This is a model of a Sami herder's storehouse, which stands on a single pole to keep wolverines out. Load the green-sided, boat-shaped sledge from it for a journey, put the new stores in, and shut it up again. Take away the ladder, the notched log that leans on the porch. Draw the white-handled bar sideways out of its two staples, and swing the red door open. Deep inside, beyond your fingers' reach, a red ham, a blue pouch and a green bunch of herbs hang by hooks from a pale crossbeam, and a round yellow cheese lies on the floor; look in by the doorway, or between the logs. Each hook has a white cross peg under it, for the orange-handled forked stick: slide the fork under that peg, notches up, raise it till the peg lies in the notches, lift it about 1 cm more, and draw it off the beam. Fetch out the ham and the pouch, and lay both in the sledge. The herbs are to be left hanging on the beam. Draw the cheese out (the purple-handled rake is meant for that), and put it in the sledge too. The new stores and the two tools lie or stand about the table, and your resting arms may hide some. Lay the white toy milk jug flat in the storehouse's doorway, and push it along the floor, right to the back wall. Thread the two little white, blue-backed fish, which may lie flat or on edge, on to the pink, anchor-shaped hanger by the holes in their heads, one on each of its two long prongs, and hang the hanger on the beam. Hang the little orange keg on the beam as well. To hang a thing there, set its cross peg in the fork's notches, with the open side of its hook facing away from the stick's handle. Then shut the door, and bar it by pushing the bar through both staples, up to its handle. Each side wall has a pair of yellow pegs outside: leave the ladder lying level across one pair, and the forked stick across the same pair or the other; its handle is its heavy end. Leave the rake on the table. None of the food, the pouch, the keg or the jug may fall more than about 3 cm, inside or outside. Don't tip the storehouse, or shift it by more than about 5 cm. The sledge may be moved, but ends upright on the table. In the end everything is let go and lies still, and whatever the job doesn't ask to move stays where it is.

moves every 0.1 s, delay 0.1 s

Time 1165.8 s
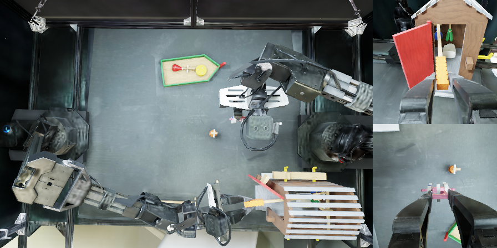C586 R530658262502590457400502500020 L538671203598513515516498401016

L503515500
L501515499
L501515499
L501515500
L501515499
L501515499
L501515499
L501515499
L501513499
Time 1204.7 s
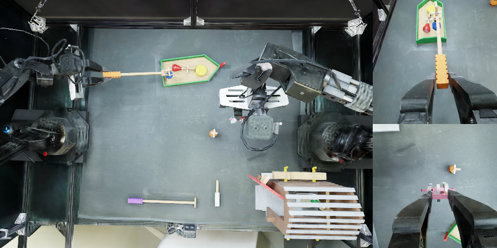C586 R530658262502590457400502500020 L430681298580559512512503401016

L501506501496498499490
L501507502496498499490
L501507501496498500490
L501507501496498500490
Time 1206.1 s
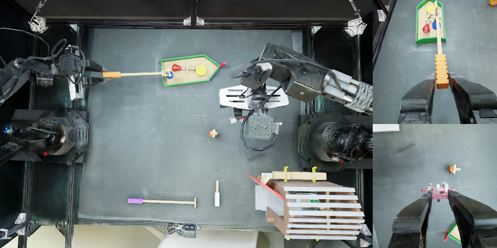C586 R530658262502590457400502500020 L430681298580559512512503401016

L501506501496498499490
L500507501496498500490
L500506502496498500490
L500507501496498500490
L501506501496498499490
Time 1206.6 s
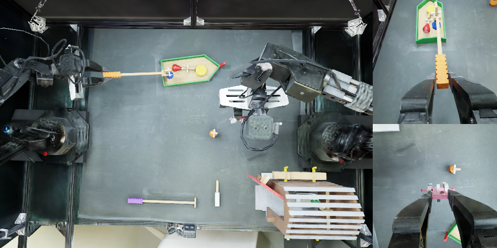C586 R530658262502590457400502500020 L430681298580559512512503401016

L501506502496498499490
L501506501496498499490
L501507501496498500490
L500506501496499500490
L500507501496499499490
L501506500496499499490
L501506501496498499490
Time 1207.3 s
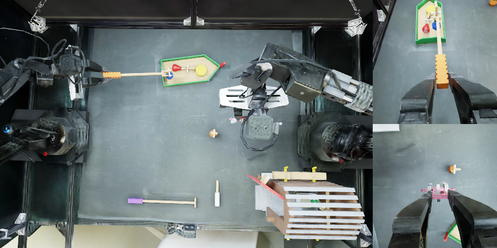C586 R530658262502590457400502500020 L430681297580559511512503401016

L501507501496498499490
L501507501495498500490
L500507502496498500490
L500507502496498500490
L501507502496498499490
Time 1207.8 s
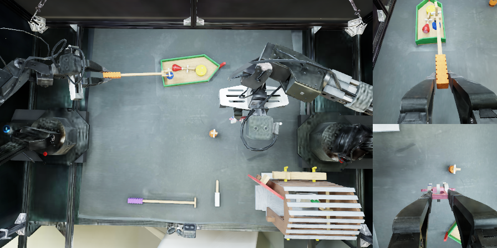C586 R530658262502590457400502500020 L430681297580559511512503401016

L500507502496498500490
L500506502496498499490
L500507502496498500490
L500506501496498499490
L501506501496498499490
L501506502496498499490
L501507501496498500490
L500507501496498500490
L500507502496498500490
L500507501495498499490
L501506500496498499490
L501507501495498499490
L501506501496498499490
L500507501496498500490
L500507501496498500490
L500507501495498500490
L501506501496499499490
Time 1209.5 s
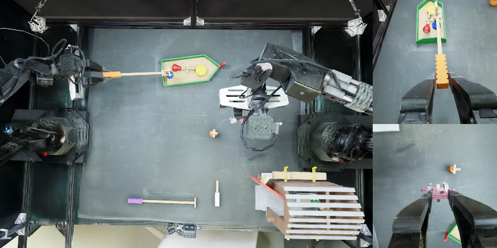C586 R530658262502590457400502500020 L430681298580559512512503401016

L501506500496499499490
L501506501496498499490
L501506502496498499490
L500506502496498500490
L500506501496498500490
L500507501496498500490
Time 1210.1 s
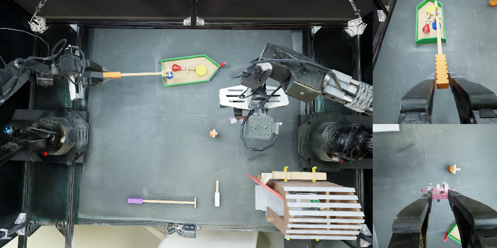C586 R530658262502590457400502500020 L430681298580559511512503401016

L500507502496498499490
L501506502496498499490
L501506501496498499490
L501507501496498500490
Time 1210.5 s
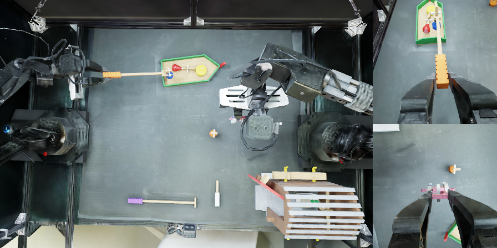C586 R530658262502590457400502500020 L431681298580559512512503401016

L500506502496498500490
L500506501496498499490
L501506501496498499490
L501506501496498499490
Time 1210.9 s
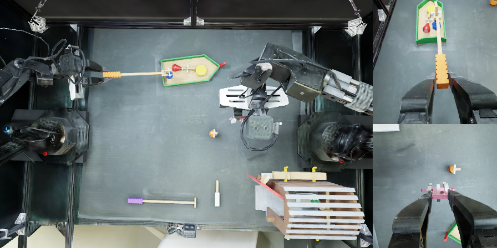C586 R530658262502590457400502500020 L430681298580559512512503401016

L501506501496499499490
L500507501496498500490
L500507501496498500490
L500507501495498500490
L500506501496498499490
L501506501496498499490
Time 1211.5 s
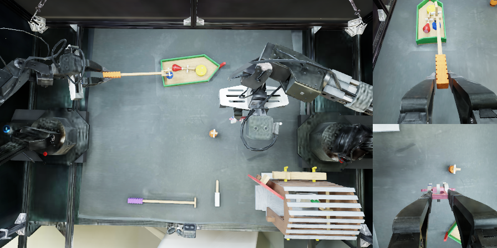C586 R530658262502590457400502500020 L430681298580559512512503401016

L501506500496499499490
L501506500496499499490
L500507501496498500490
L501507501496498500490
L500506501496498500490
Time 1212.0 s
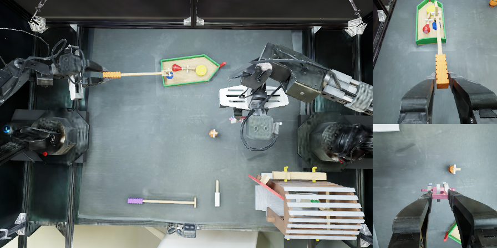C586 R530658262502590457400502500020 L430681298580559512512503401016

L500506501496498499490
L501506501496498499490
L501506501496498499490
L501506501496499499490
L500506501496498499490
L501506501496498499490
L501507501496498500490
L500507501496498500490
L501506501495498501490
L502506501495499502490
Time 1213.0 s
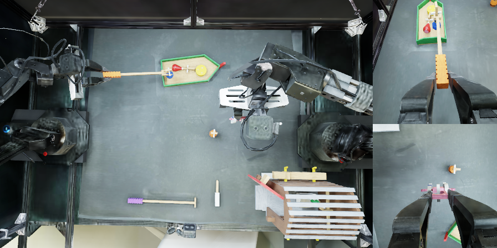C586 R530658262502590457400502500020 L430681298580559512512503401016

L504505502495499504490
L506503504496499507490
L506505504496499509490
L506506505497499510490
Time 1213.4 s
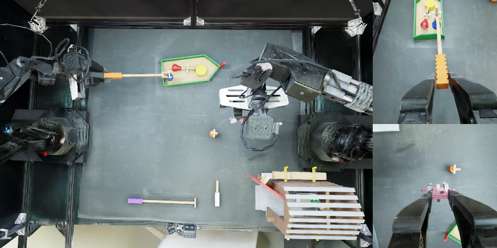C586 R530658262502590457400502500020 L431682297576564510513500401016

L504506505497499507490
L503505505498499503490
L502505505
L502505503497499500490
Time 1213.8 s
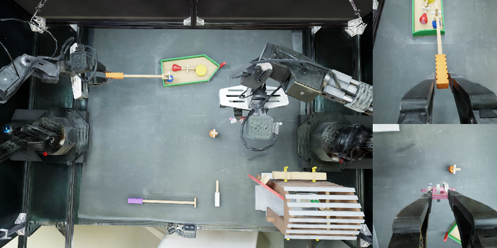C586 R530658262502590457400502500020 L432682297571570509512501401016

L502505503497499500490
L502505503497499500490
L502505504497498500490
L502505504497498500490
L503505503497499500490
L503505503497499500490
L503505503497499500490
L502505503497499500490
L502505504497498500490
L503504504497498500490
L503505504497498500490
L502505503497499500490
L502505503497499500490
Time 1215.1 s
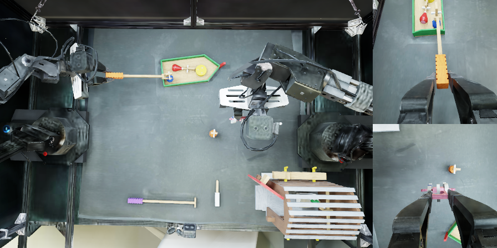C586 R530658262502590457400502500020 L432682297571570509512501401016

L502505504497498500490
L502505504497498500490
L502505504497498500490
L502505503497499500490
L503504503497499500490
L503504504497499500490
L503505503497499500490
L502505503497498499490
L502504502497499500490
L501501501499499500490
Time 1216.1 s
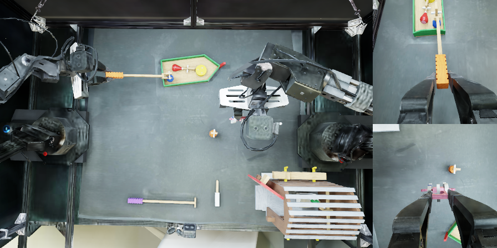C586 R530658262502590457400502500020 L432682298571570509512502401016

L500500500500500500490
hold
L501503501
L501504502
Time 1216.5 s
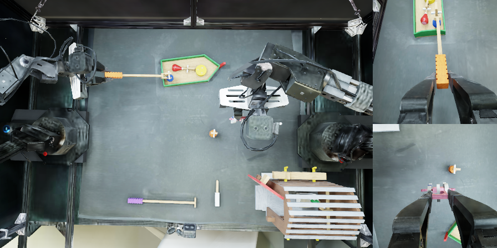C586 R530658262502590457400502500020 L431681297571570510511504401016

L501505502
L501505502
L501505502
L501505502
L501505502
L501505502
L502505502
L502505502
L501504502
L501505502
L501505502
L501505502
L501504502
L501504502
L501504502
L502504502
L501505502
L501505502
L501505502
L501505501
L501504502
L501503501
L501503501
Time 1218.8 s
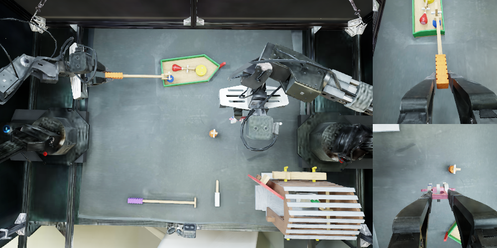C586 R530658262502590457400502500020 L432681297571570510511503401016

L501502502
L501503503497498501490
L502503505496497502490
L504504506496497503490
L506506505497499503490
L506505503
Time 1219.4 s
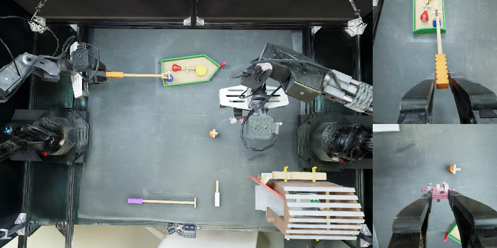C586 R530658262502590457400502500020 L432682298569572509513500401016

L503503503
L502501503
L502501503
L502501502
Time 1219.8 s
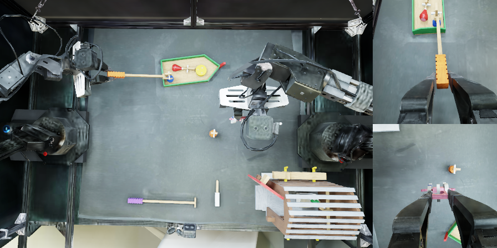C586 R530658262502590457400502500020 L433683298568573508512500401016

L502501502
L501501502
L502501502
L502501502
L501502501
L501501502
L501501502
L501501502
L502501502
L502501502
L501501502
L501500502
L502500502
L502500502
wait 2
L503500501
L504499501
L507497501500500502490
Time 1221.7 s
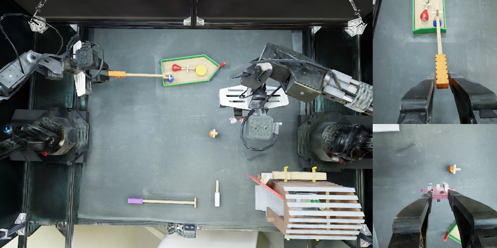C586 R530658262502590457400502500020 L433683299568573508513499401016

L510496502
L512495502500500504490
L512495502500500505490
L513495502500500505490
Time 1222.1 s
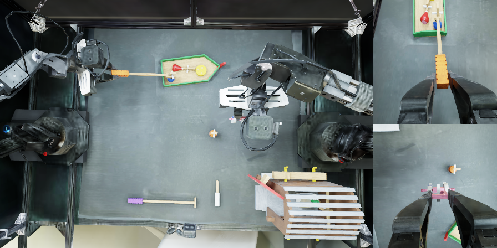C586 R530658262502590457400502500020 L437681299565575508514498401016

L512495502500501505490
L512495502501501505490
L512495503500501506490
L512495502500501506490
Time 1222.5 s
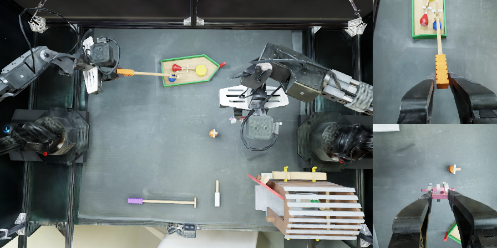C586 R530658262502590457400502500020 L440680299561579507514498401016

L512495503500500506490
L512495503501500507490
L512496503501501507490
L512495503501501507490
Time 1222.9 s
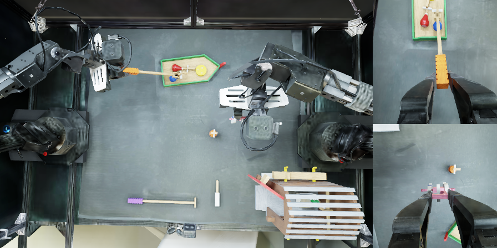C586 R530658262502590457400502500020 L445678300554584506514498401016

L512495503500501506490
L512496502500501506490
L512496503500501507490
L512496503500501507490
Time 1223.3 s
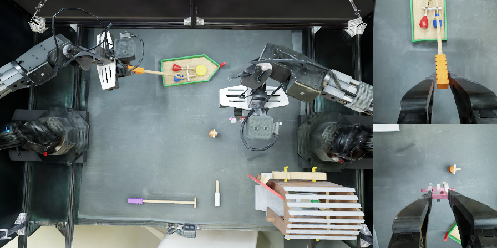C586 R530658262502590457400502500020 L449677301548588505514498401016

L513496503501501507490
L508498503501500504490
L508498502501501504490
L507497502501500504490
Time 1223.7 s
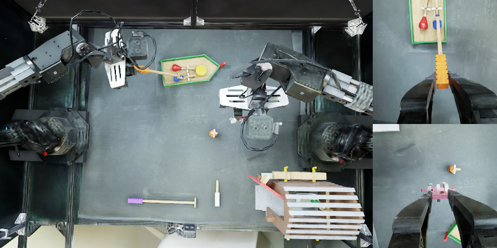C586 R530658262502590457400502500020 L453676301542591504514499401016

L508496502501500504490
L508496502501500504490
L508496503500501504490
L508496503500501504490
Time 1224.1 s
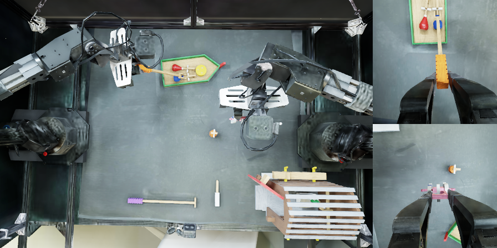C586 R530658262502590457400502500020 L456676301536593504514499401016

L505497502501500503490
L503497502
L501497501
L500497502
